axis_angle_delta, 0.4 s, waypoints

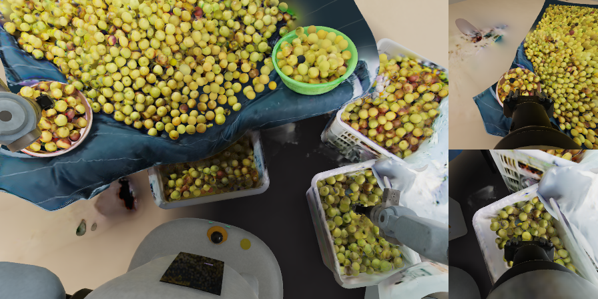R 342 -497 210, 20 1 -98, 0 -100 -1, 31. L 371 526 594, 34 42 -84, 74 -67 -3, 40. Camera 175 -23 1357, 24 5 -97, 21 -98 0

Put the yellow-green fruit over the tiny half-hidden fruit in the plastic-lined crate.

right position: 0.3 -0.1 -1.1; rotation: -0.23 -0.86 -0.45 0.3; gripper: 2.6
left position: 0.0 0.0 0.0; rotation: 0.25 -0.64 -0.72 0.1; gripper: 4.1
